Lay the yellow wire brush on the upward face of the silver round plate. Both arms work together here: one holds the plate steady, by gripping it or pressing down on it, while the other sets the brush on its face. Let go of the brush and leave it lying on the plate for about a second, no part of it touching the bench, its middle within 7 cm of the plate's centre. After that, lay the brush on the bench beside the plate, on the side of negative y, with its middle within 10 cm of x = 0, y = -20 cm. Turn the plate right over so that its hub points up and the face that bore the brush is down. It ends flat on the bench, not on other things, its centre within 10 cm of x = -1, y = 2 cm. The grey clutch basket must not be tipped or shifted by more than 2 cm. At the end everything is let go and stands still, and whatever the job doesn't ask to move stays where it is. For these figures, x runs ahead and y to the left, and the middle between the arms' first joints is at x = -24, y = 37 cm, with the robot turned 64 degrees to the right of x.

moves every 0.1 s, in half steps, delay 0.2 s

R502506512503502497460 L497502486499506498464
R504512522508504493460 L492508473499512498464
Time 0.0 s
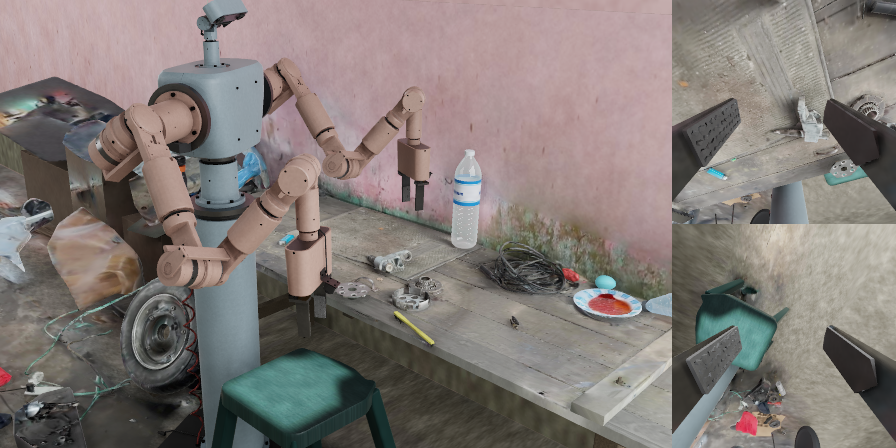C520 R489677585503600497466498406082e438645584 L559678780502600500535499406082e511646774

R508526550518508485475 L488512445498522494484
R511538572525510480488e454550521 L485514423497530491495
R514552597531514474494e432568535 L478520397495538487500
R514556610536514470500 L475522379495546485500e448534487
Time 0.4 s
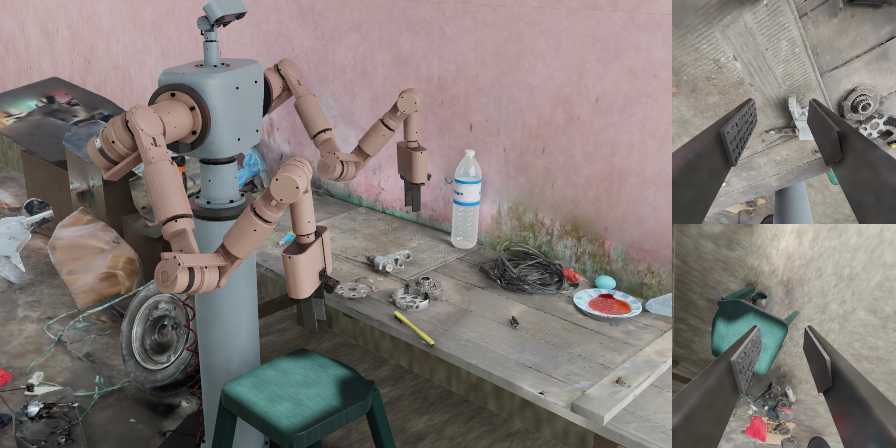C520 R491680593512599506462510408039e434649585 L559678772506600498525496403048e507647772

R512558610538516469500 L475524377495546485500e462536505
R496560595532512471500e348286264 L474524386496546484500
R492564596536518470500e392302333 L473524384496546484500
R485572612546524468500e415372405 L474524375496548484500e481522511
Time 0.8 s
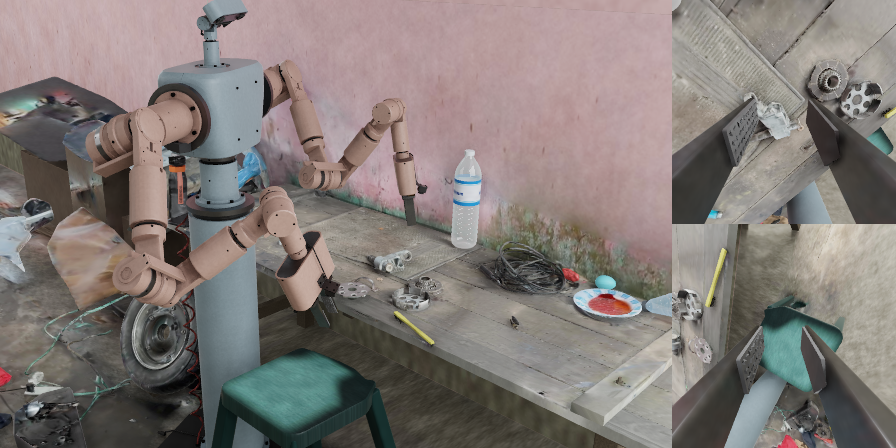C520 R498688615534590526459539418036e414648573 L556681748516598490494491401047e498652768

R477570623551526464500e436430453 L473524374496548484500
R475560630550524463500e445504496 L473526378496548484500
R467544633544516463500 L474524382496546484500e508508516
R461534622536512466500 L474524386497544486500e523502522
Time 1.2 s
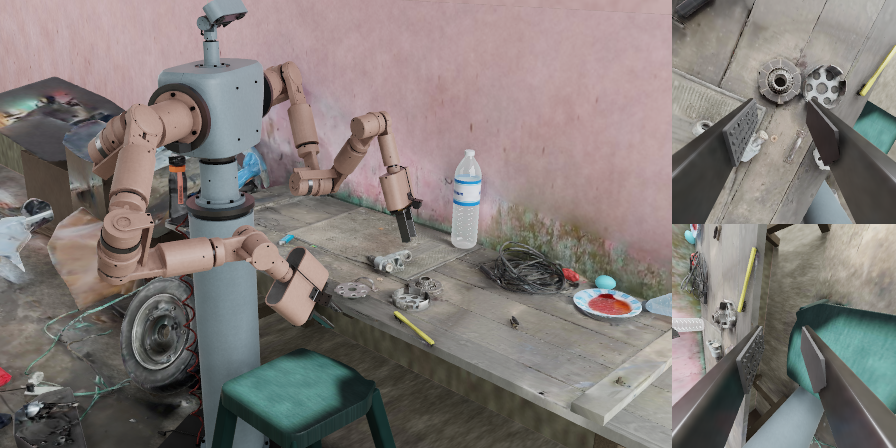C520 R500698635558571540459568439035e399631557 L552684722524595479460490409047e495656769

R462530614533516469500 L477526389498546484500
R458532613537520472500 L476524381496548482500
R458532613538520471500 L477526385497542486500e530482502
R460532612538518471500 L480528392498536488500e543474501
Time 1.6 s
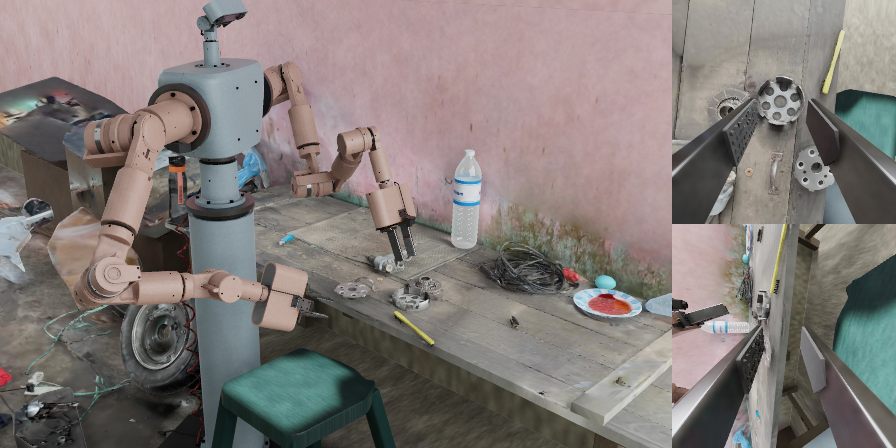C520 R495703660578539548476591465035e382650572 L547688696527591467432494427047e497655770

R470528611535516474500 L494534407498530490500
R481524607532516476500 L498542411499522492500
R503518590522512484500 L502542429501510496500
R517516577514506491500e539526590 L503538444e522464477
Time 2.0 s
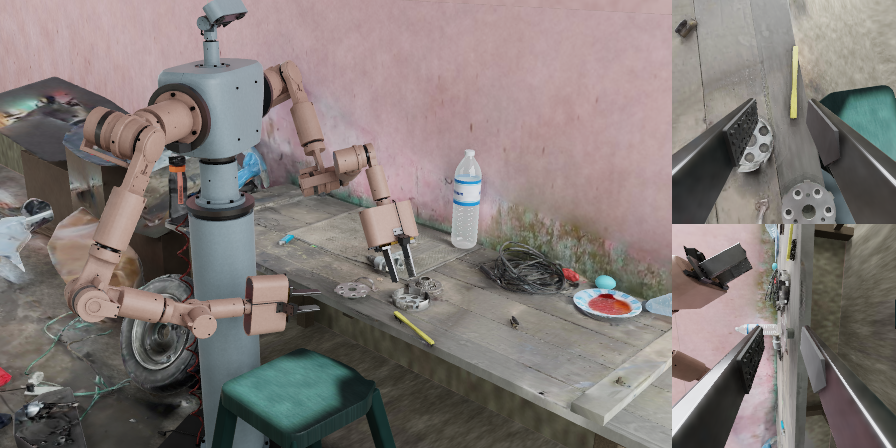C520 R489708681589509544493600492035e366668604 L545693674526587458416499446047e502650768

R520512548506502494500e538516546 L502530463e528468488
R520506525 L505522479
R510504511 L502516493
R503504503 L498508501
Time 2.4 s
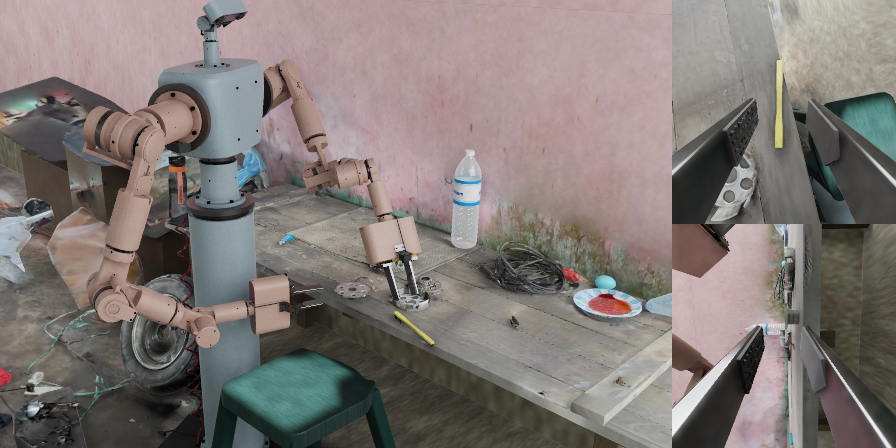C520 R492711694591499541500600501035e371673622 L546699662525587457414499449047e505645763

R497504499 L498508505
R497502499 L496508506
R497504499 L496508506
R497504499 L498508505
L499506503
L499504503
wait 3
R505502502500500500482 L501510497500500500494
R508504505499500503482 L502516495500500500495
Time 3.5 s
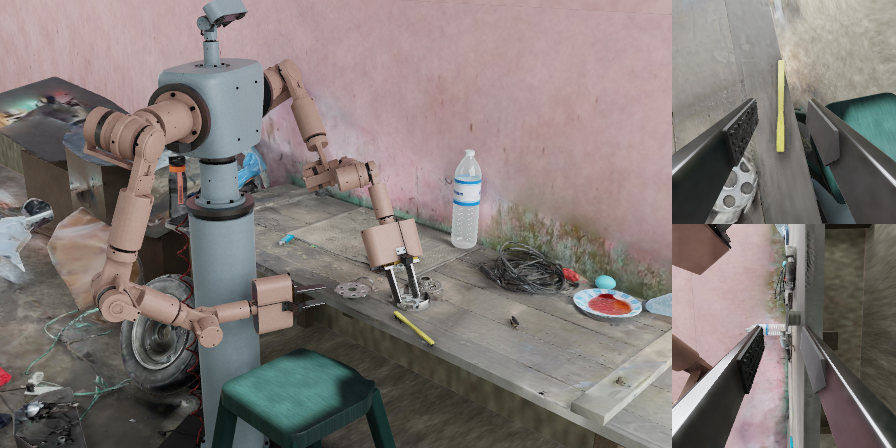C520 R493711695591499541501600501035e372673623 L546699661525587457414500449047e505644762

R519506510499500503492 L507534489
R527504516 L510550486
R537504519 L509552484e507484489
R541504519 L509548484e515476488
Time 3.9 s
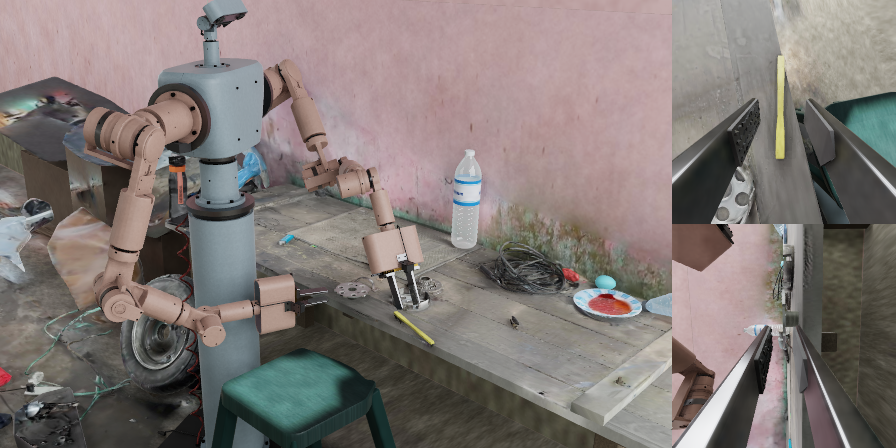C520 R495712696592500540499600500019e374674624 L547705660525587457414500449042e505643762

R538500518 L510538486
R533498516 L509530490
R523498511 L506518494
R515498507 L505510496
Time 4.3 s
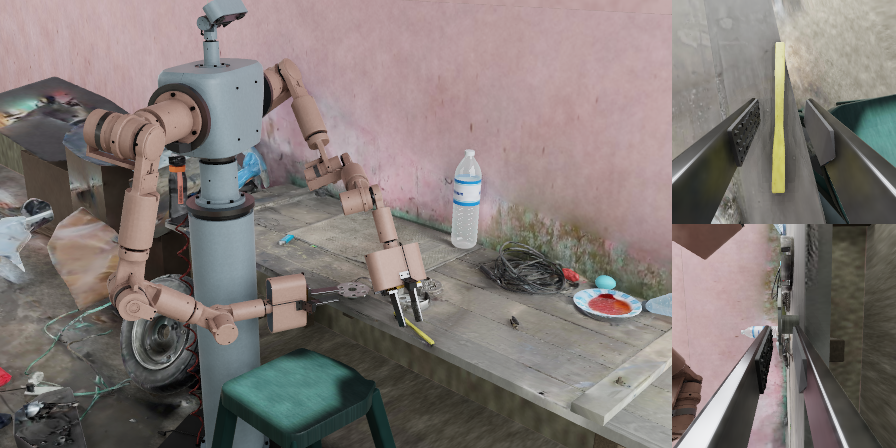C520 R503713700592500540499600500018e380675628 L548715657525587458414500449042e506640760

R508500504 L503504497
hold
hold
hold
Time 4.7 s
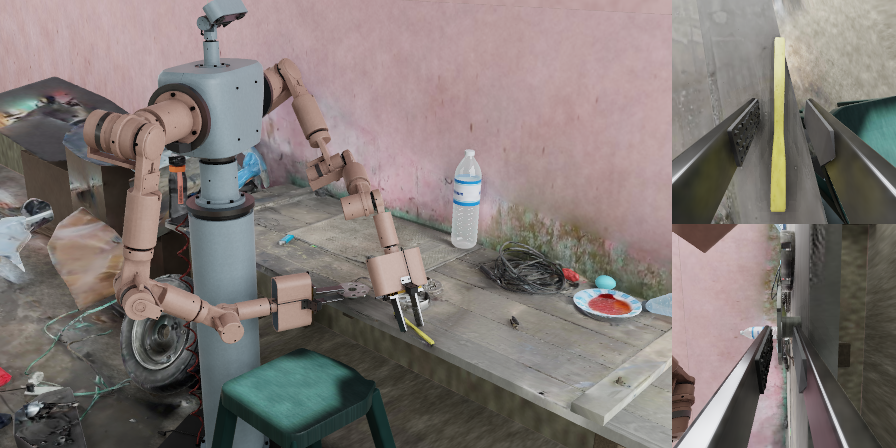C520 R505713701592500540499600500018e383675629 L549717656525587458414500449042e508638759

hold
R500496500500500500482 L500500500500502500465
R500494500500500500482 L500500500500502500465
R500496500 L500500500500500500486
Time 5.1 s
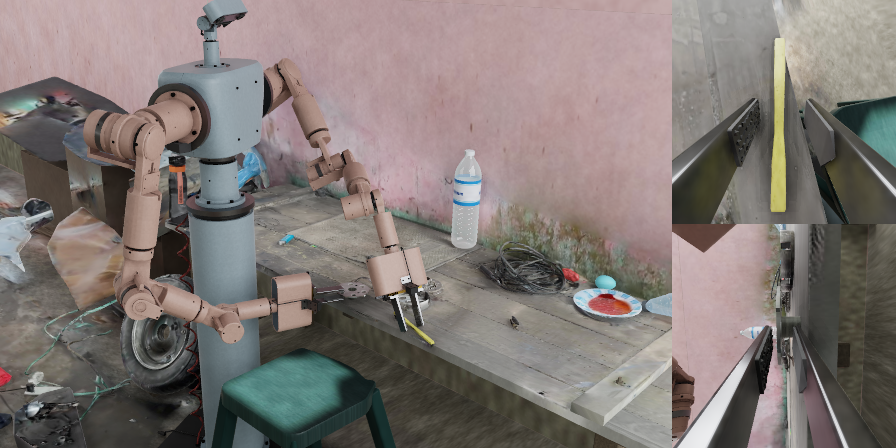C520 R505713701592500540499600501011e383675629 L549717656525587458414500449032e508638759

hold
hold
hold
L503490503
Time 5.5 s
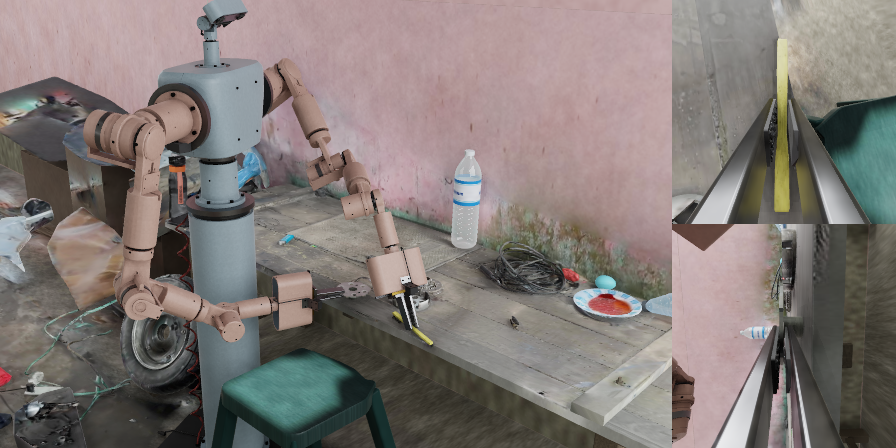C520 R506712701591501540499600500003e383675629 L549717656525587457414500449010e508638759

L504480505
L508456510
L514440516e507506512
L503440533500498500500e501522525
L485446546
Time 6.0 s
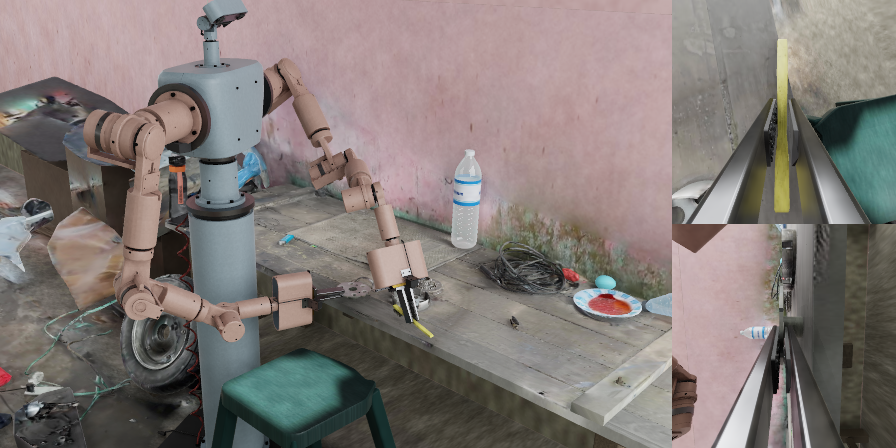C520 R506712701591501540499600500003e383675629 L550710657525587457413500450010e510638761

L459472568503496501500
L441490583505494502500
L425504593505494502500e455578559
L422508594503494501500e439582556
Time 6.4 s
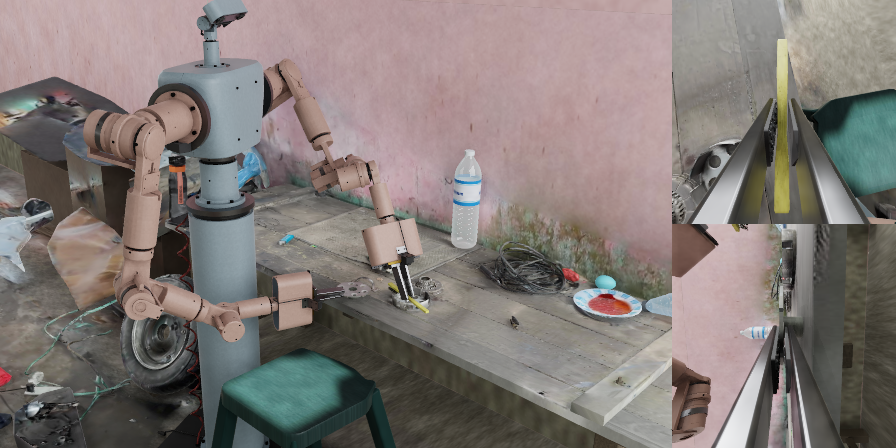C520 R506712701591501540499600500003e383675629 L545701668525587458415499447010e509645769

L418512591501492504500
L424510589503494503500
L428514584503494503500
L431518580503494503500e416558539
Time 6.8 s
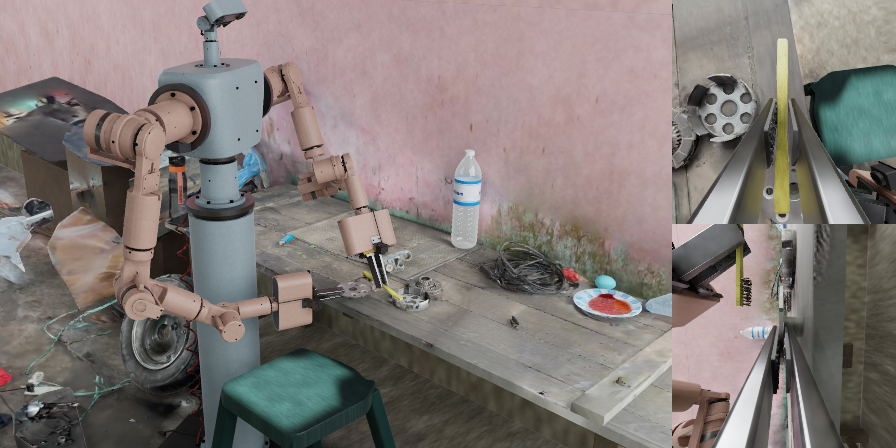C520 R506712701591501540499600500003e383675629 L530701687526588461418499443010e499659780

L448526561e411552530
L459536540
L480534520
L492532507e460516506
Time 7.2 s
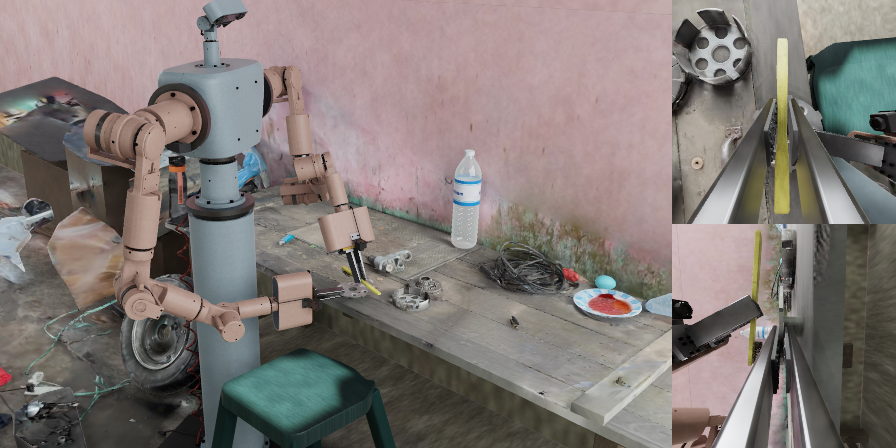C520 R506712701591501540499600500003e383675629 L517705701526590464420499441010e487669788

L498520501e457512494
L496512501
L498504501
hold
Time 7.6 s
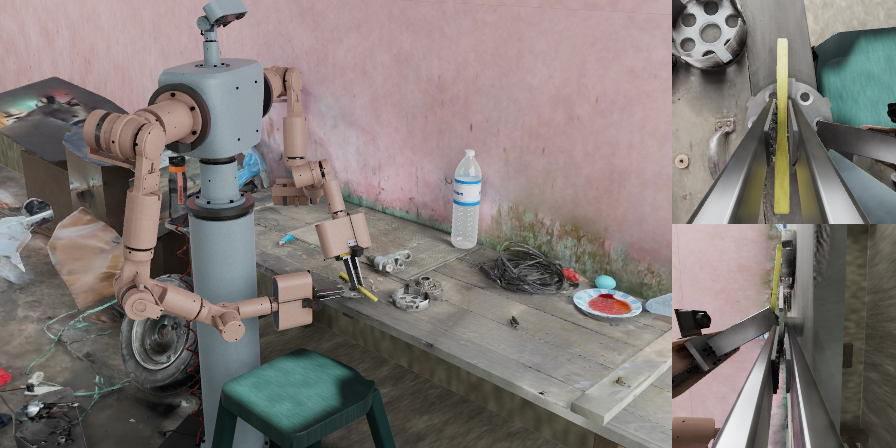C520 R506712701591501540499600500003e383675629 L516710702526590464420500441010e480672791

hold
hold
L500502500502498499523
L500500500500498500522
L500500500500500500509
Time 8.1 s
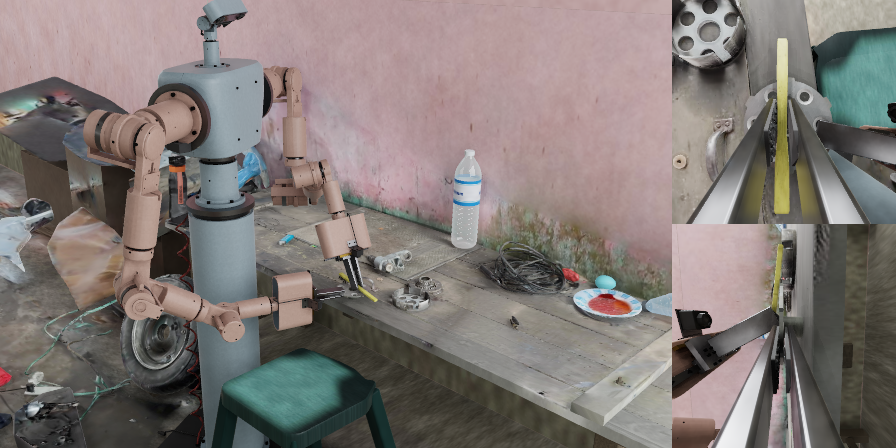C520 R506712701591501540499600500003e383675629 L516710702526590464420500440016e480672790

hold
hold
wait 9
L499500498500500500476
L500500500500500500476
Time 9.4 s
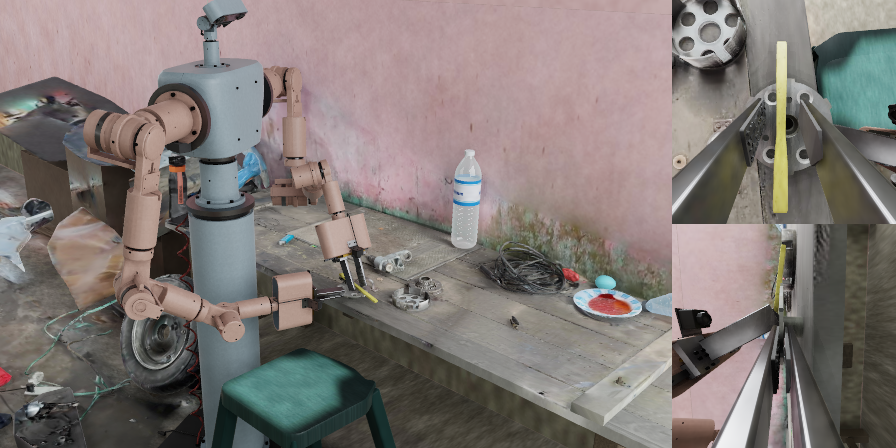C520 R506712701591501540499600500004e383675629 L516710702526590464420500440031e479672790

L500500500500500500490
hold
hold
hold
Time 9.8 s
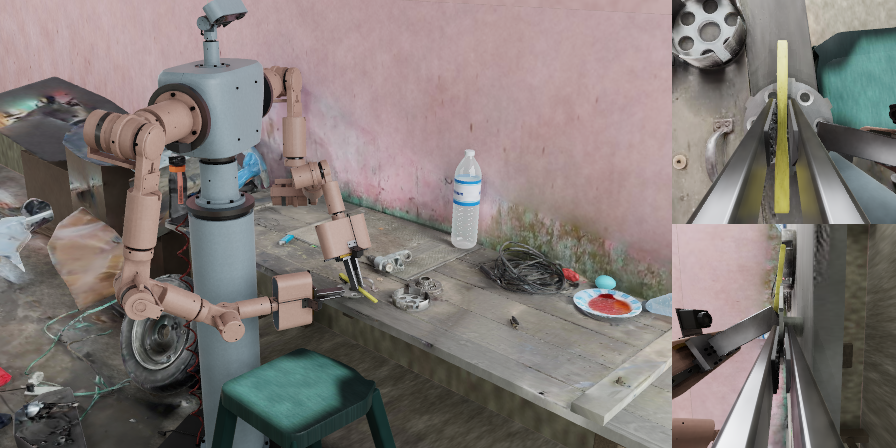C520 R506712701591501540499600500004e383675629 L516711702526590464420500440010e479672790

L502492499
L502484499
L507474491
L515466484e500490466
L535468462497500499500e511482454
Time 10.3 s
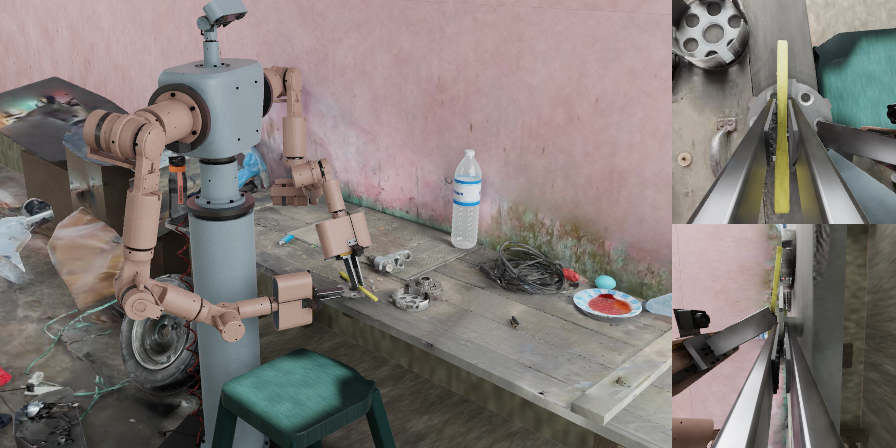C520 R506712701591501540499600500004e383675629 L516709702526590465420500440010e480671788

L551476441
L567486427497498499500
L575494420497496497500
L582498415
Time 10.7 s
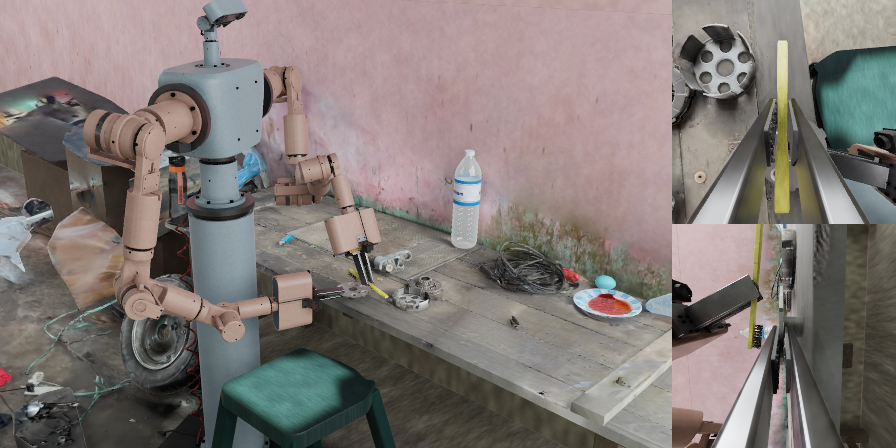C520 R506712701591501540499600500003e383675629 L524704694527589464420500440010e484667780

L584498410497498497500e574434452
L586496407e578426452
L588500413497498497500
L570510428
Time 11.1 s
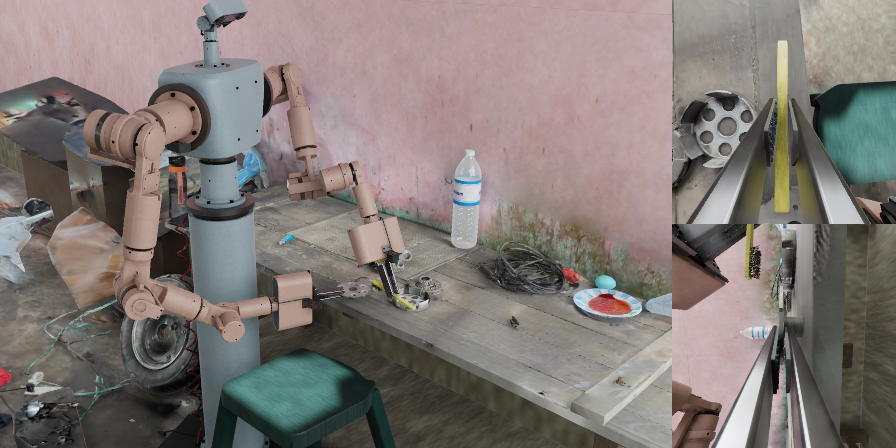C520 R506712701591501540499600500003e383675629 L540705676529588463422500438010e495656769

L550520446497498497500e549434470
L533534469
L522546485
L510540492
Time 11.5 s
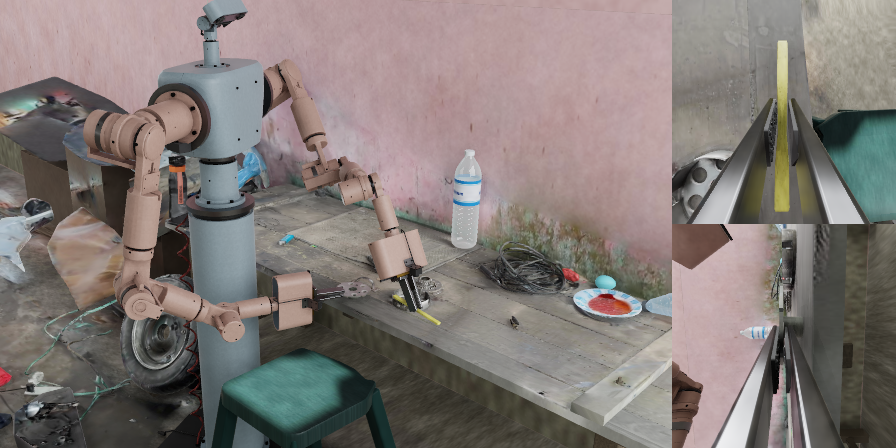C520 R506712701591501540499600500003e383675629 L553708662530587461423499437010e505643761

L503530497
L502516499
L500510500
L500504500
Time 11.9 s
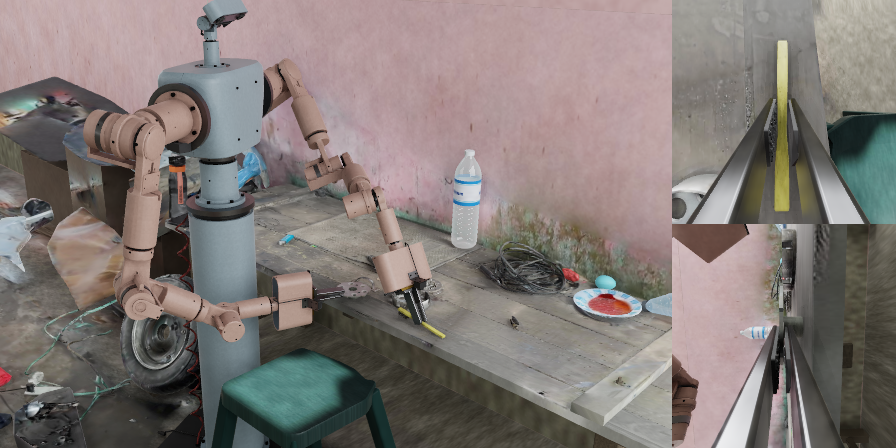C520 R506712701591501540499600500003e383675629 L555716661531587462422500437010e506640760

hold
hold
hold
L500500500500500500523
L498500501500500500523
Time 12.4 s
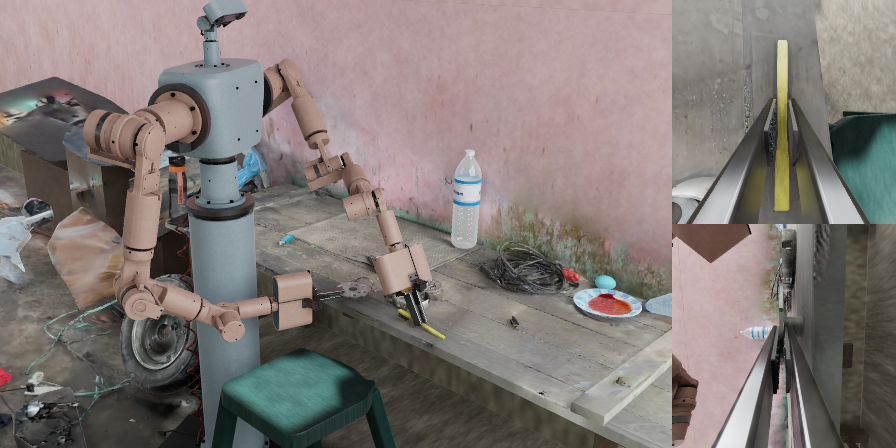C520 R506712701591501540499600500003e383675629 L555717661531587461422500437010e506640760

L500500500500500500510
hold
hold
hold
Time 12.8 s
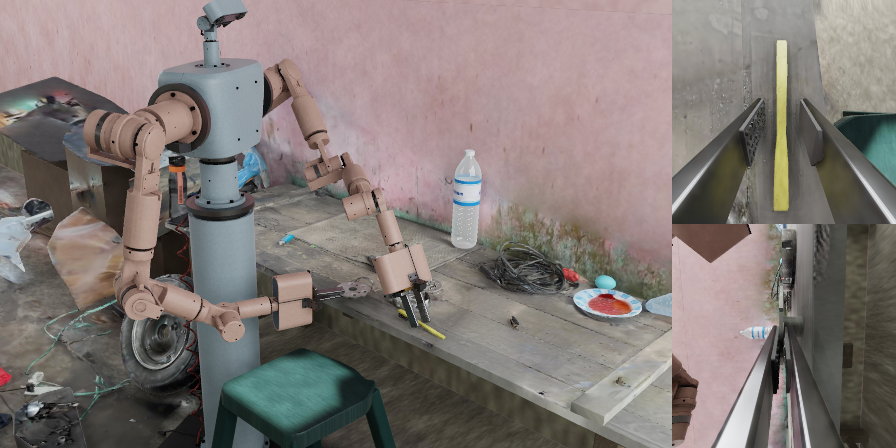C520 R506712701591501540499600500003e383675629 L555717661531587461422500437032e506640760

L498490501
L497480503
R500492500 L498462507
R500482500497500499497 L502450512503500501500
R501474497481498490497 L515440522503500503500
R501470497468498482498 L524434530503500503500
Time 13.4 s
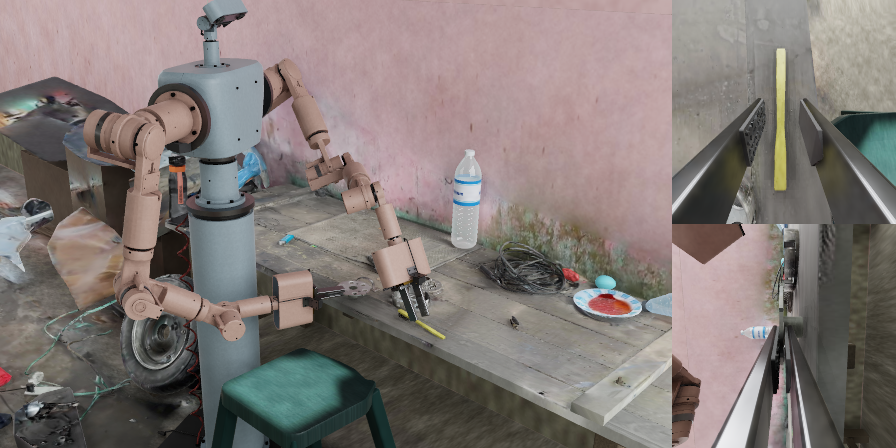C520 R506711701591500540500600500003e383675629 L554711662531587462422500437032e508640761

R502472495447494470497 L544434546506500506500e535472513
R504476492429492462497 L556436554509500507500
R505482490418492455497 L555442552508498505500
R505484492415490452497 L549450548508498505500
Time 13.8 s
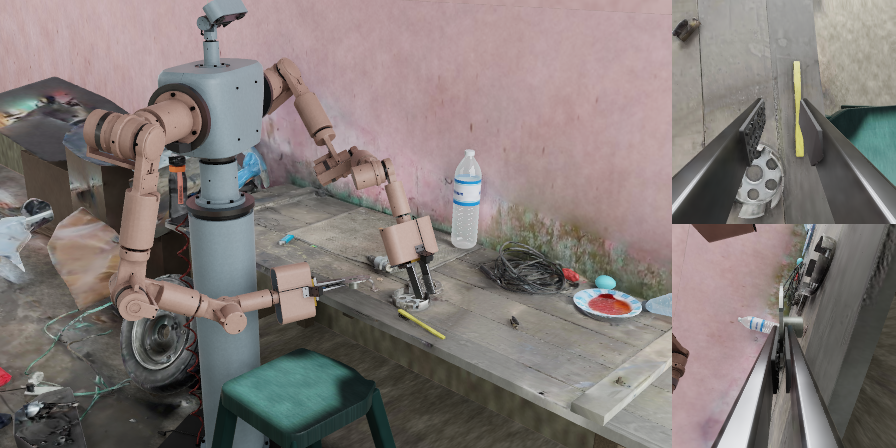C520 R506705702590498544517594470003e381675627 L560699669527590465421500438032e514635763

R505484492409490450498 L536466534506498504500
R507482489406490447497 L522478520e528470513
R506488487411490447498 L510490509e522480513
R506494487415492448498 L506498506
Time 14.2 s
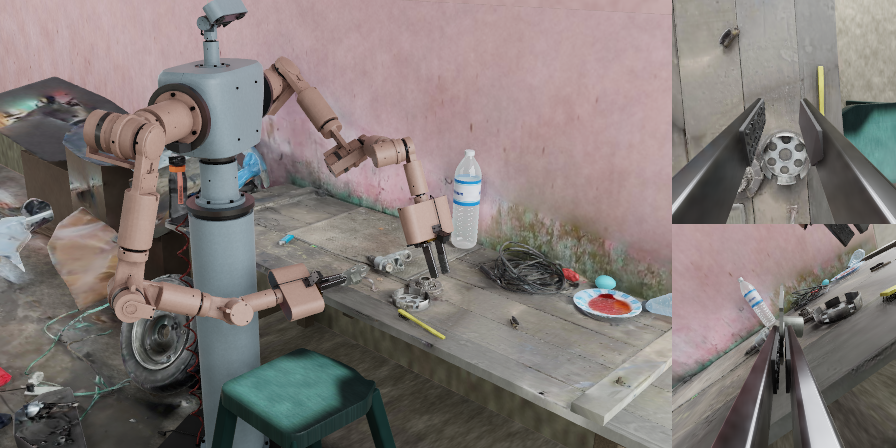C520 R507702700586497551547545424003e381675622 L568690678524592470422500437032e520628765

R505506485418492445498
R503514484421492441498
R502520482419490436498
R501524480417490434498e521502499
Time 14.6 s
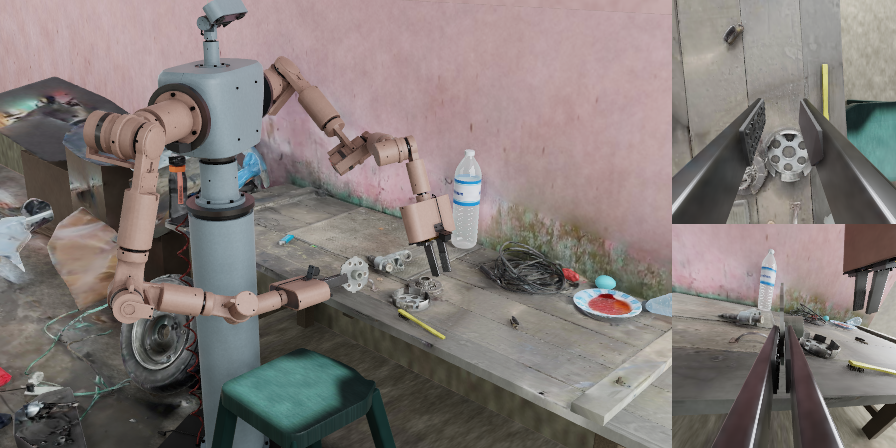C520 R507701697581498558555470422003e383674619 L569690679524592471422500437032e523627767

R504522482421490435498e523500494
R504522482424490438498
R505526479437492449498
R504530482446494458498
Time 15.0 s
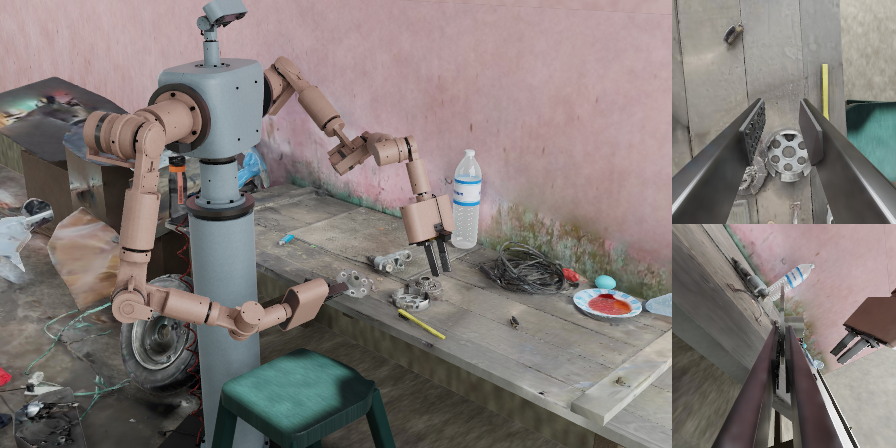C520 R507706694575498566528411464003e386675619 L569690679524592471422500437032e523627767

R504534482464496472498
R505536483482498485498 Le507492502
R505530490494500494498 Le507492502
R502526495
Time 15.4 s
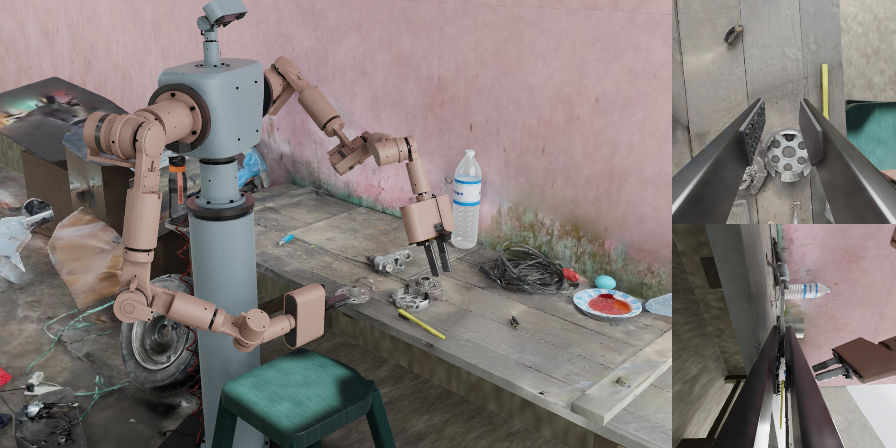C520 R508713690572501569503400499003e389675620 L569690679524592470422500437032e523627767

R501516497
R502508499
R502504499
hold
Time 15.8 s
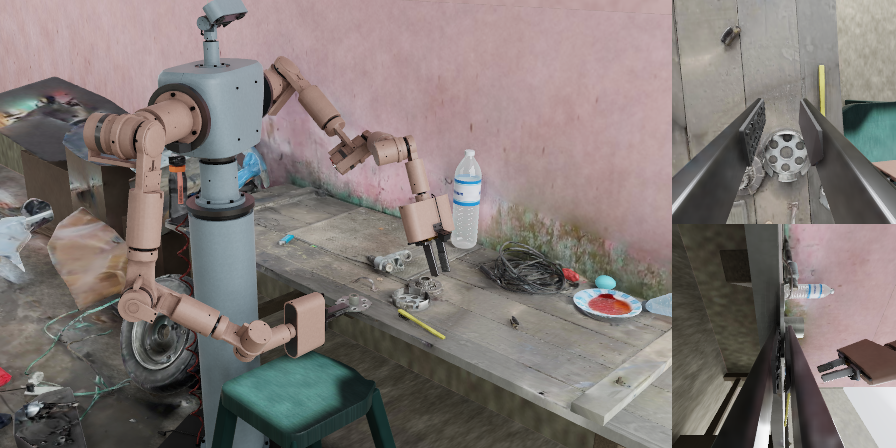C520 R508718689572501569501400500003e392675622 L568689678524592470422500437032e523626767

hold
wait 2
R500500500500500500523
R500500500500500500523
R500500500500500500511
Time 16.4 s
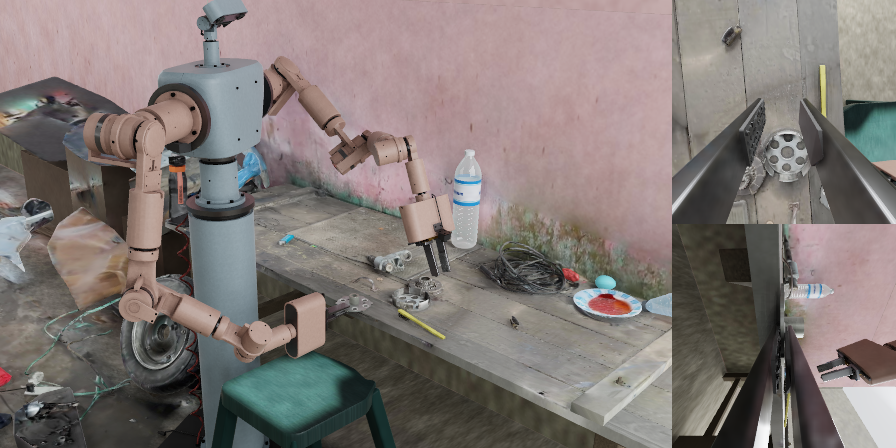C520 R508718689572501569501400500009e392675622 L569689678524592470422500437032e523626767

hold
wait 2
R494500494
R487500488
R470498470
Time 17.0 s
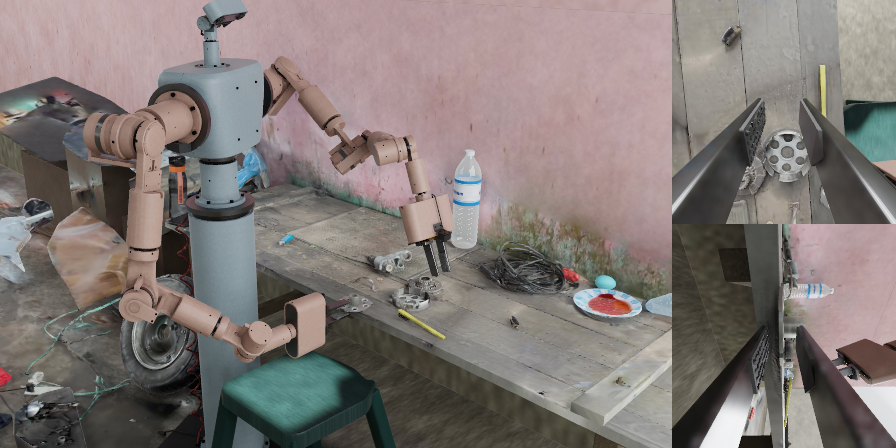C520 R508718689572501569501400500025e392675622 L569689678524592470422500437032e523626767

R455496457
R445490448
R442482446
R455484459
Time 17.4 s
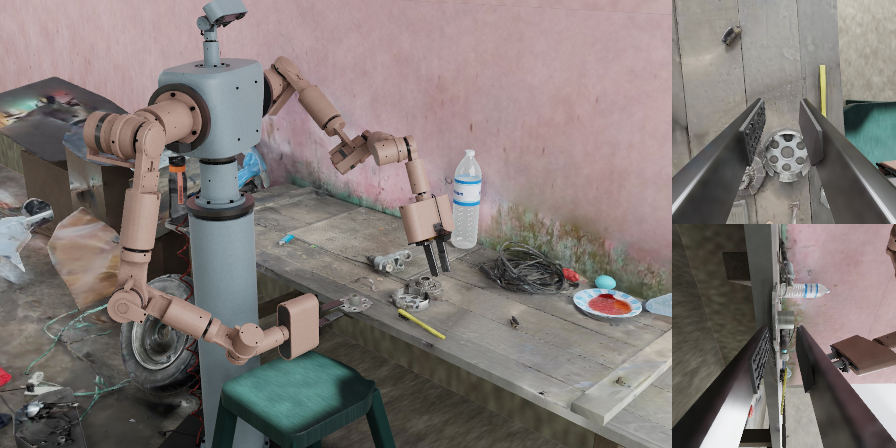C520 R503716683572500569500400500025e386675618 L569689678524592470422500437032e523626767

R470486475
R485492488
R495498498
hold
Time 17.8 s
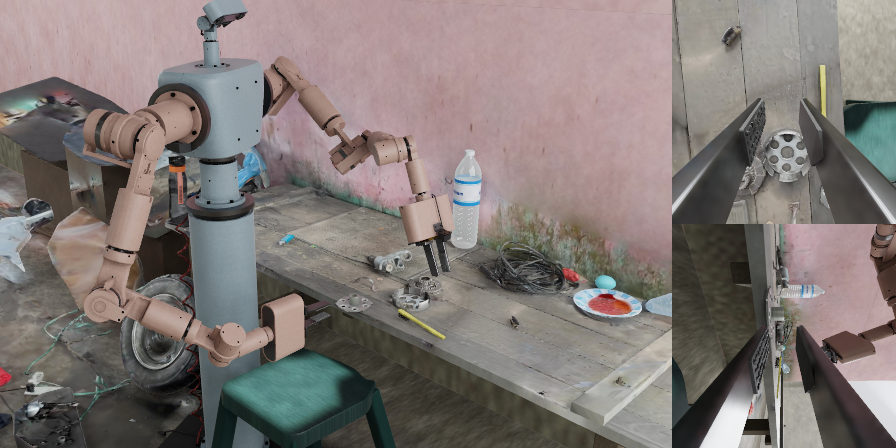C520 R495712675572500569500400500025e378673611 L569689678524592470422500437032e523626767

hold
hold
hold
hold
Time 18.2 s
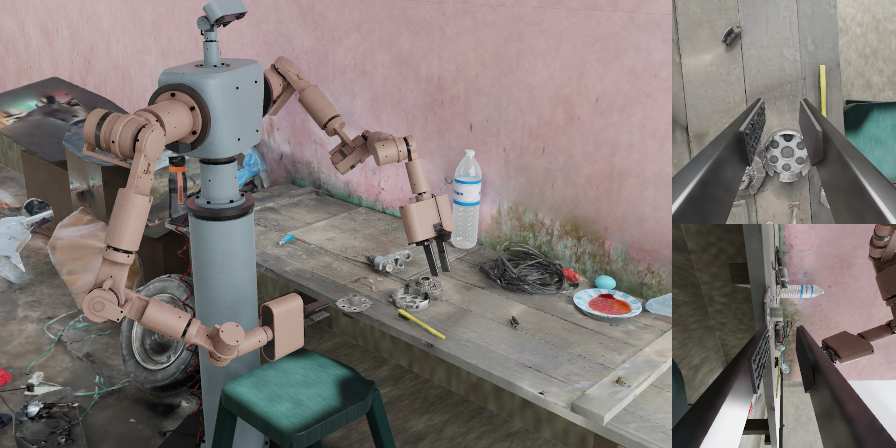C520 R495712675572500569500400500025e377673611 L569689678524592470422500437032e523626767

hold
hold
hold
hold
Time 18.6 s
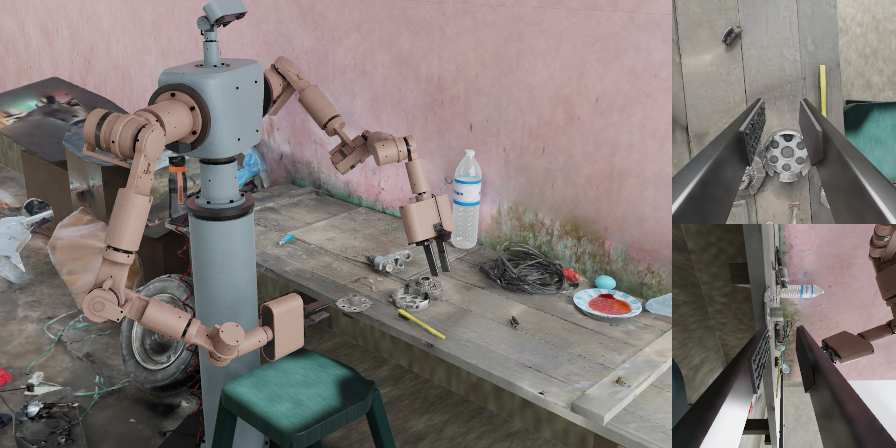C520 R495712675572500569500400500025e377673611 L569689678524592470422500437032e523626767

hold
hold
hold
hold
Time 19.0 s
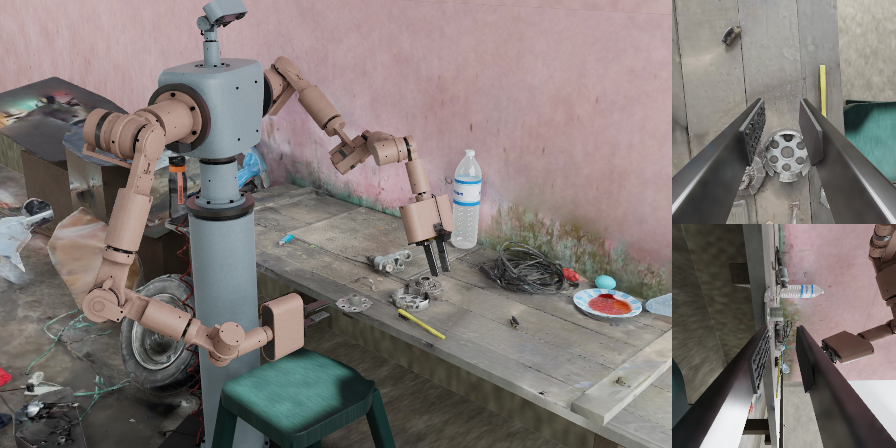C520 R495712675572500569500400500025e377673611 L569689678524592470422500437032e523626767

done
